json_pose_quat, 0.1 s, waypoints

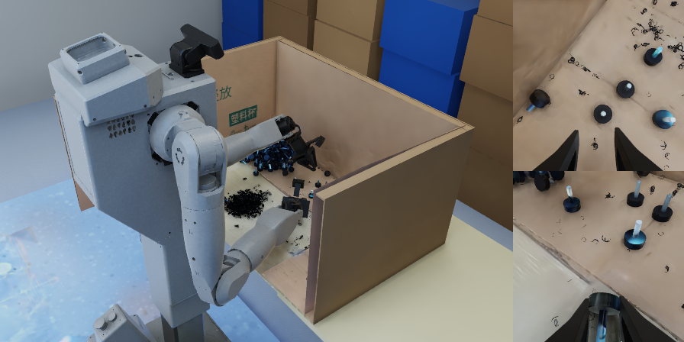R 535 -5 18, 67 55 -50, 63 -78 -1, 24. L 686 85 84, 35 -50 -79, -82 -57 0, 29. Camera -571 -1246 1305, 49 67 -56, 81 -59 0
{"right": {"position": [0.535, -0.005, 0.018], "rotation": [0.171, -0.816, -0.287, -0.471], "gripper": 0.024}, "left": {"position": [0.686, 0.085, 0.084], "rotation": [0.149, 0.839, -0.439, 0.284], "gripper": 0.029}}

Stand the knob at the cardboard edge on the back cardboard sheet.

{"right": {"position": [0.530, -0.010, 0.053], "rotation": [0.171, -0.815, -0.286, -0.475], "gripper": 0.013}, "left": {"position": [0.687, 0.086, 0.084], "rotation": [0.146, 0.839, -0.439, 0.285], "gripper": 0.030}}
